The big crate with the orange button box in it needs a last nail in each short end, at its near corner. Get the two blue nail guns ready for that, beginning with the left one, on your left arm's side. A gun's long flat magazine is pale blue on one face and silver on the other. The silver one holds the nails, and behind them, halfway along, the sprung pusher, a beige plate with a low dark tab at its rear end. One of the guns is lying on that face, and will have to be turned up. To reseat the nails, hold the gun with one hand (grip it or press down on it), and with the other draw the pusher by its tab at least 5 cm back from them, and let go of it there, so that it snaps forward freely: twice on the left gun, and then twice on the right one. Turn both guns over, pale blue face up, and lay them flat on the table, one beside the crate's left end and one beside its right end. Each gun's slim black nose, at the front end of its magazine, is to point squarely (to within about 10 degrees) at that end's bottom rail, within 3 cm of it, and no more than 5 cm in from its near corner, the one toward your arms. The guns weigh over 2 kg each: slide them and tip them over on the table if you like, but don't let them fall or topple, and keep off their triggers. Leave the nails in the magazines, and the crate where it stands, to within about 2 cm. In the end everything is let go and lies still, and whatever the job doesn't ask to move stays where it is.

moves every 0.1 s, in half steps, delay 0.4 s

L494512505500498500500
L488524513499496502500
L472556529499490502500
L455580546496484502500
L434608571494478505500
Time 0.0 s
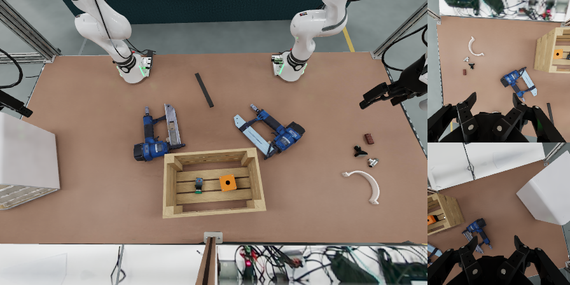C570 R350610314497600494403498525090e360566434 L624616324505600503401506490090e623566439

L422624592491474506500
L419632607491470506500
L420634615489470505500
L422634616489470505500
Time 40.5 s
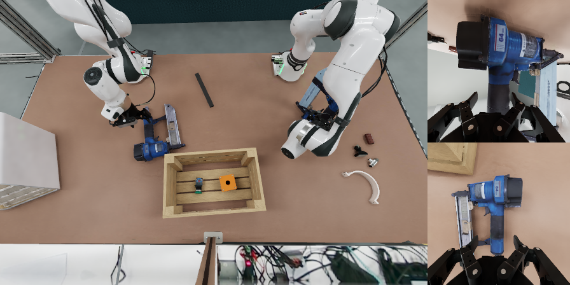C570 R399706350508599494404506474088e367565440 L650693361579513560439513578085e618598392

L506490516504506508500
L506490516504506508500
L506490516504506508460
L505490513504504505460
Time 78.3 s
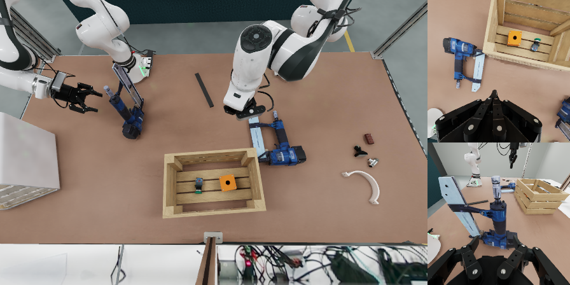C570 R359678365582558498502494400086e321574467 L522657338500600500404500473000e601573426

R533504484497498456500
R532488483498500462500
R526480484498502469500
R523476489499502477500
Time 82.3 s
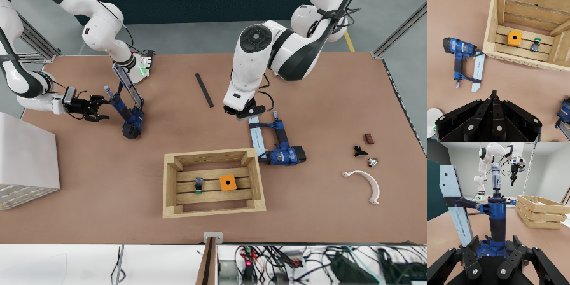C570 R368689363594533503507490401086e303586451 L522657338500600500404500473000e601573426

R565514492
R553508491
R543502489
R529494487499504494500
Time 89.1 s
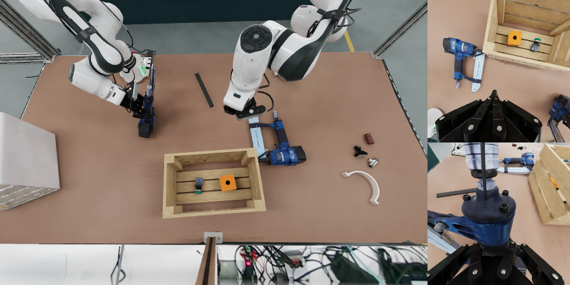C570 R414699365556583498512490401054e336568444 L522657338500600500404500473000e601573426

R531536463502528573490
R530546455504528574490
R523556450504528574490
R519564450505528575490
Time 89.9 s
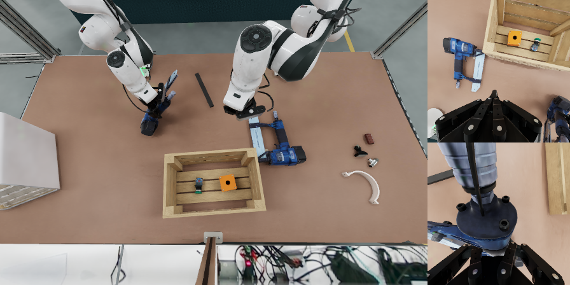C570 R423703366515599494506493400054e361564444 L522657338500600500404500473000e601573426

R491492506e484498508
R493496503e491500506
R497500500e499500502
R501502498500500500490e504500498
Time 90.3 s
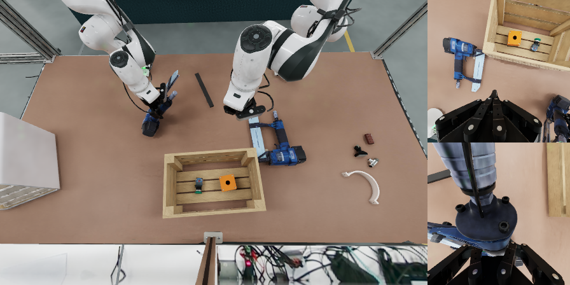C570 R424703366514599494507493401054e362564444 L522657338500600500404500473000e601573426

Re504500498
hold
hold
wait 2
R506502499
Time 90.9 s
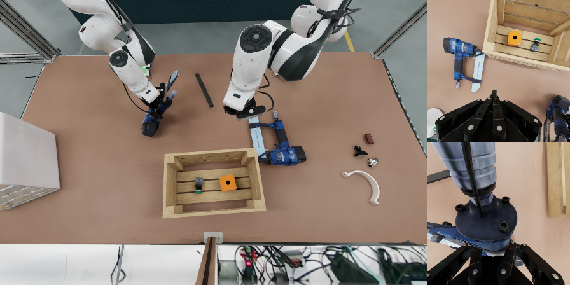C570 R424703366514599494508492401054e362564444 L522657338500600500404500473000e601573426

R509504501
R519508501497500500490
R529512501
R542520503494500501490
R548530505
R551538504
R552546503498506503490
R549552500499506504490
R547558499499508504490
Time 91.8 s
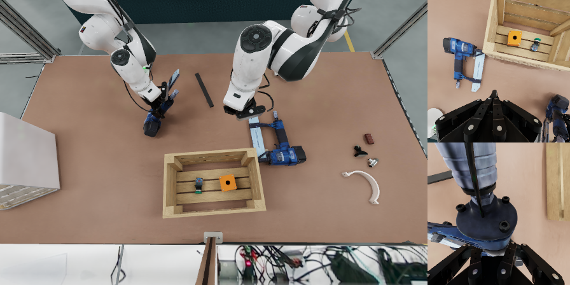C570 R428703366515598491510490401054e363564444 L522657338500600500404500473000e601573426

R544560500501508506490
R542562500501506506490
R536562501503504507490
R530560499504504505490
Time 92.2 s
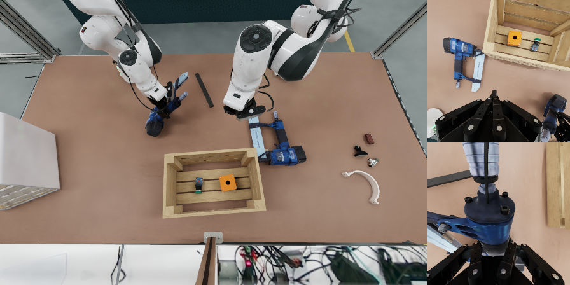C570 R435706367516598490510488401055e369565442 L522657338500600500404500473000e601573426

R522554501504504505490
R514546500504504505490
R508538503504504505490
R502532504504504505490
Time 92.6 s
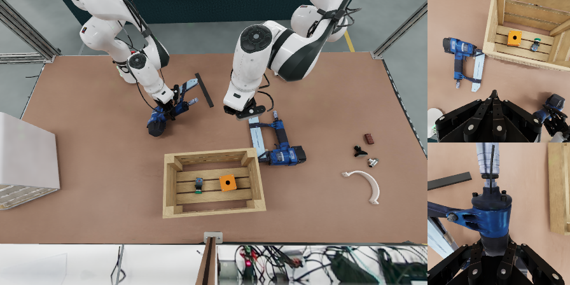C570 R441711366516598490509488401055e377567439 L522657338500600500404500473000e601573426

R497530505504502505490
R495528507504502505490
R495528507504502505490
R495528507504502505490
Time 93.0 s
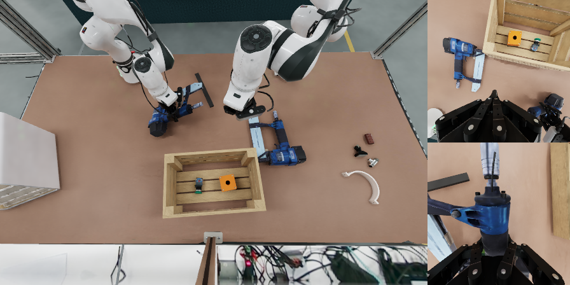C570 R443713366516598490508489401055e381568438 L522657338500600500404500473000e601573426

R495528507504502505490
R493524507
R490520507
R485514507
R483510507
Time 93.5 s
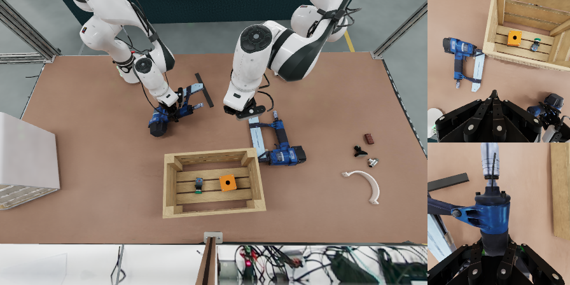C570 R444714366515598490508489401055e382569437 L522657338500600500404500473000e601573426

R481508506
R484504506
R487502505
R488500506
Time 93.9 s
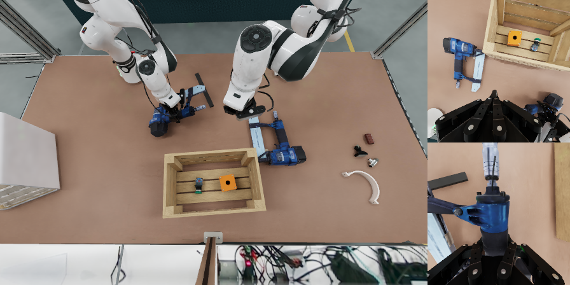C570 R445716366514599491509489401055e385569436 L522657338500600500404500473000e601573426

R492498504
R497496505
R498494503
R500494503
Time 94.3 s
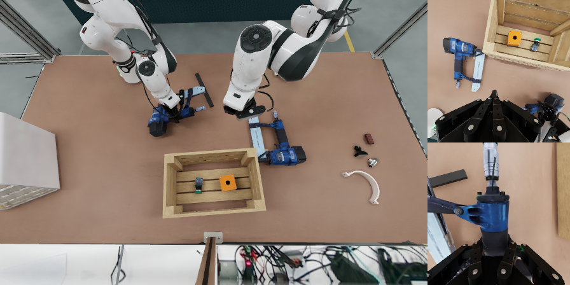C570 R443717366513599491508490401055e385570436 L522657338500600500404500473000e601573426

R500494503
R492492497500504500490
R485490490500508503490
R463492473503518510490
R446496459504526515490
R424498438504536518490
R413498423505540521490
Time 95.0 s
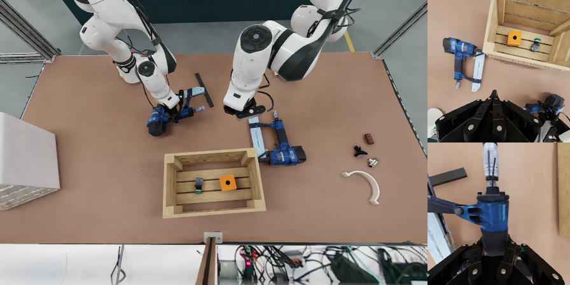C570 R442717366513599491507490401055e385570436 L522657338500600500404500473000e601573426

R401498412504544518490
R393498402503544517490
R382500396501542516490
R375502393501542513490
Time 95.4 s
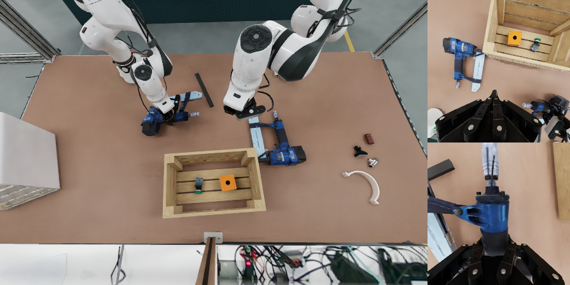C570 R431718361505600494490494401055e383570434 L522657338500600500404500473000e601573426

R366504395499542512490
R362504397499542509490
R360504400499542509490
R359504402498542506490
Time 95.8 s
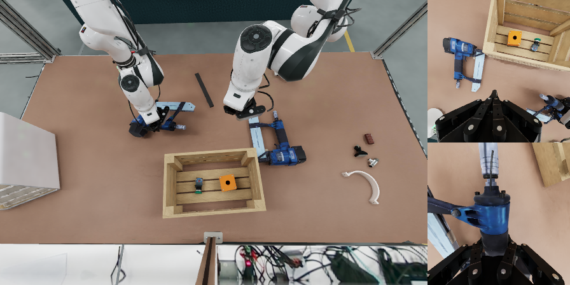C570 R413717350499600497466497406055e382570431 L522657338500600500404500473000e601573426

R355504404500542507490
R351504403500540507490
R358502399500538507490
R367502393498536506490
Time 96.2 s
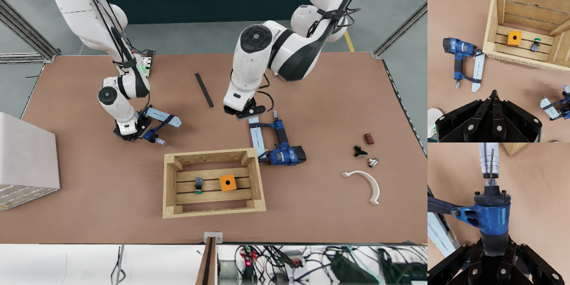C570 R394718341496600499447497415055e381572426 L522657338500600500404500473000e601573426

R406502381497532505490
R441500369492528504490
R490500355490526503490
R528500343488524503490
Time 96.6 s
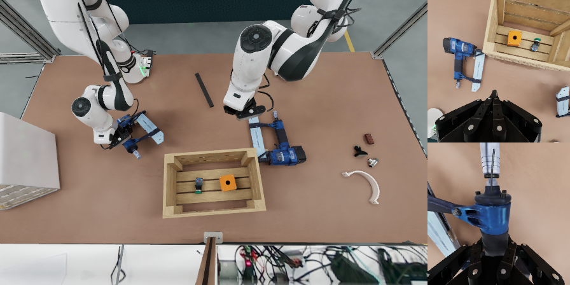C570 R369718330496600502425498433055e380575418 L522657338500600500404500473000e601573426

R557500334484524501490
R570498329483526500490
R574498331483528500490
R570500336484530498490
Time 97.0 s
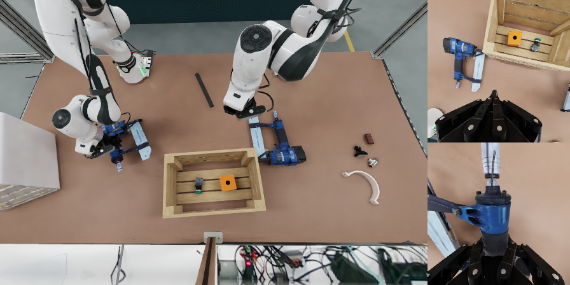C570 R361719318497600501415498447055e382581410 L522657338500600500404500473000e601573426

R567500341483530500490
R567502344483528500490
R567502348484528501490
R568502350483528500490
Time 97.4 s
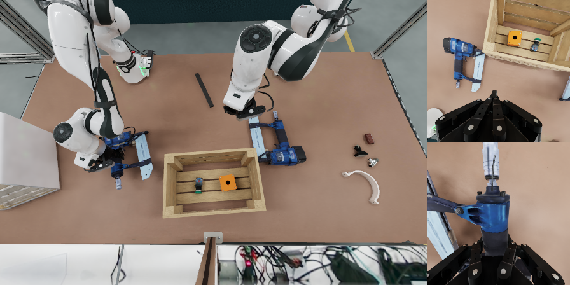C570 R369719299498600495408496461055e386589402 L522657338500600500404500473000e601573426

R564504362484526501490
R562504372484524501490
R553506395487518501490
R546506412489514502490
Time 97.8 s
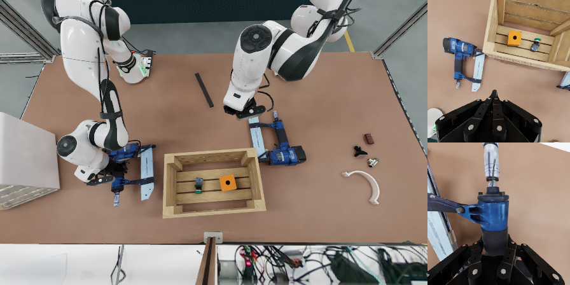C570 R375718285498600490404495474055e389597396 L522657338500600500404500473000e601573426

R537506435492506501490
R529504452492502501490
R525504461494500501490
R522504466494500501490
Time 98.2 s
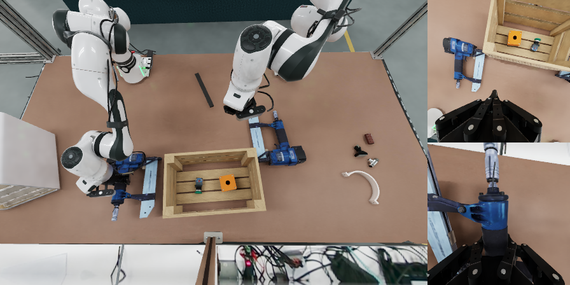C570 R381718271496599486401494488055e391606391 L522657338500600500404500473000e601573426

R523504467494500501490
R523502467493500503490
R523502467493500503490
R520502472494500501490
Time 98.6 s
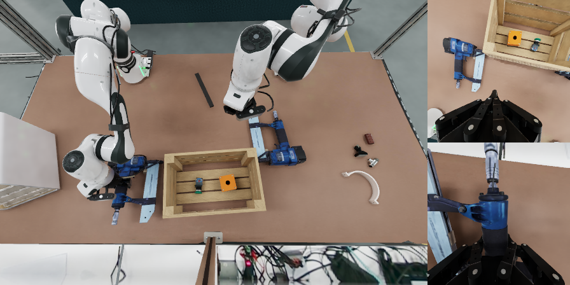C570 R381719269496599485401495489055e391609390 L522657338500600500404500473000e601573426

R514500480
R507500490
hold
R496498502
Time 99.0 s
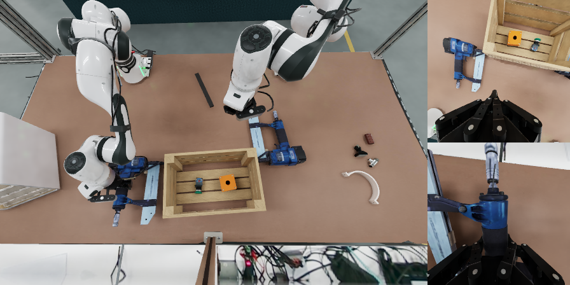C570 R383719266496599484401494489055e392610389 L522657338500600500404500473000e601573426

R495498504
R495498504
R495498504
R496498502
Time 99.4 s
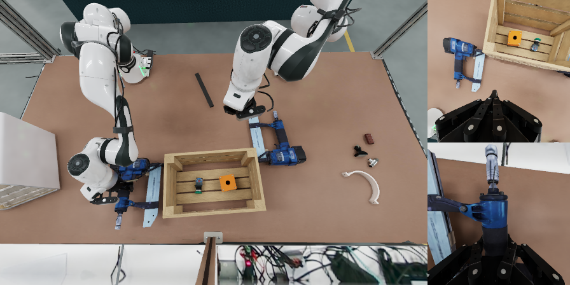C570 R385719265496598483401494489055e392613388 L522657338500600500404500473000e601573426

R503502502
R513504502503500500490
R527514500507502500490
R541524497511504498490
R548534495514504498490
R552544493514504498490
R539544491511502498490
R526542491511502498490
R515540496511502498490
R511536498511502498490
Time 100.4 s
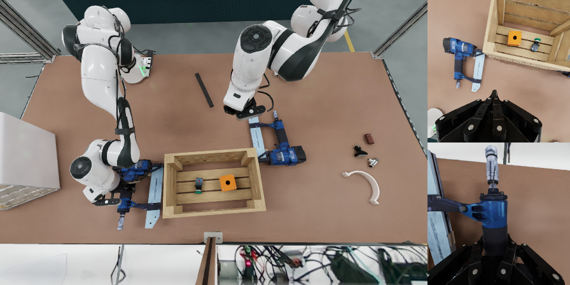C570 R389721264497599486400496491055e392616386 L522657338500600500404500473000e601573426

R510532500511500498490
R510528503511500498490
R510524503511500498490
R511520505508500499490
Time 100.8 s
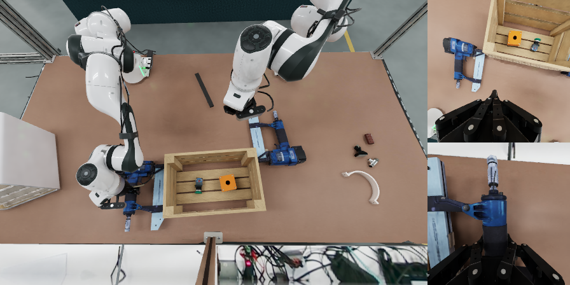C570 R391725262497599488400496492055e391622384 L522657338500600500404500473000e601573426

R511516505508500499490
R510514507506500499490
R510510507506500499490
R511510508
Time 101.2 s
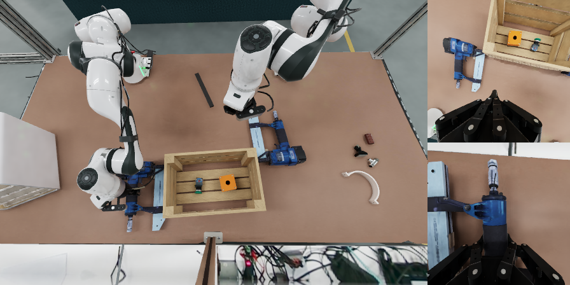C570 R391728261498600491400497492055e389626382 L522657338500600500404500473000e601573426

R511508508
R510508507
R509508509
R506506509
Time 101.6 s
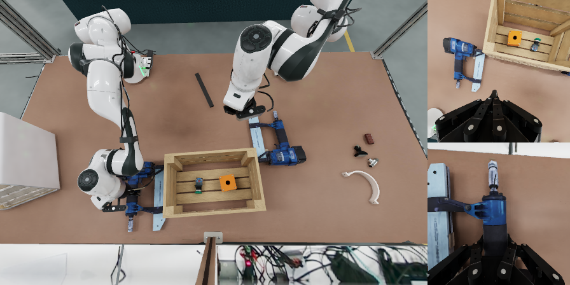C570 R391729261498600491400497492055e389627381 L522657338500600500404500473000e601573426

R504504508
R501502508
R500502507
R497502505
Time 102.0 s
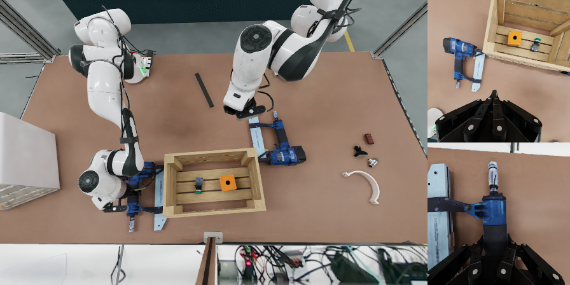C570 R392729261498600493400498492055e388628381 L522657338500600500404500473000e601573426

R497502505
R497502505
R497502505
R497502505
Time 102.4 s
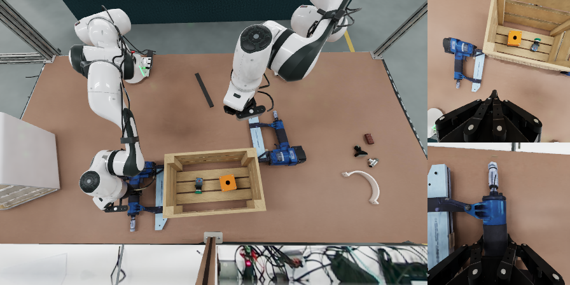C570 R393730261498600493400498492055e388628381 L522657338500600500404500473000e601573426

R498504503
R499506502
R500508500500500500525
R500508497500500500525
R500508497500500500525
R498508496499500502519
R492512497499498502505
R488516499
R489500502
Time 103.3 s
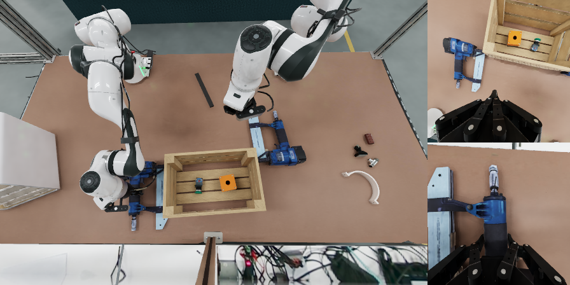C570 R394729261499600494400498493074e388628381 L522657338500600500404500473000e601573426

R490484503
R494456505
R494428508
R493400513
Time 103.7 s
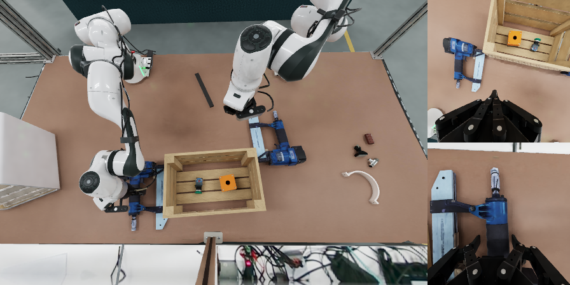C570 R394729261499600494400499493079e388628381 L522657338500600500404500473000e601573426

R493384517
R495378521
R495380524
R495406524
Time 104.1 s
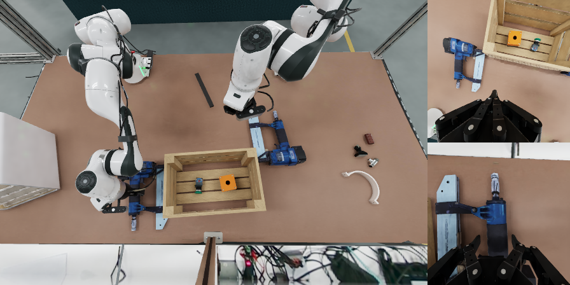C570 R394722260499600493400499493079e388625382 L522657338500600500404500473000e601573426

R495430521
R494466518
R494490515
R492504514
